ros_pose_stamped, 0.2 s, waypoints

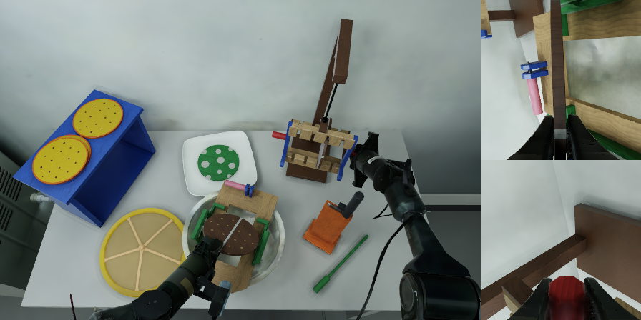R 470 -311 189, 74 3 -68, -67 22 -71, 17. L 209 59 203, 71 -43 -55, -47 29 -83, 6. Camera -2 -11 944, 51 2 -86, 0 -100 -2
right_pose: {position: {x: 0.4704, y: -0.3107, z: 0.1885}, orientation: {x: -0.577, y: 0.711, z: -0.239, w: 0.324}}
right_gripper: {position: 0.0171}
left_pose: {position: {x: 0.2090, y: 0.0589, z: 0.2032}, orientation: {x: -0.430, y: 0.770, z: -0.409, w: 0.234}}
left_gripper: {position: 0.0057}

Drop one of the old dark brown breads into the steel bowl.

right_pose: {position: {x: 0.4704, y: -0.3106, z: 0.1885}, orientation: {x: -0.576, y: 0.711, z: -0.238, w: 0.324}}
right_gripper: {position: 0.0000}
left_pose: {position: {x: 0.2100, y: 0.0589, z: 0.2022}, orientation: {x: -0.433, y: 0.769, z: -0.408, w: 0.235}}
left_gripper: {position: 0.0000}
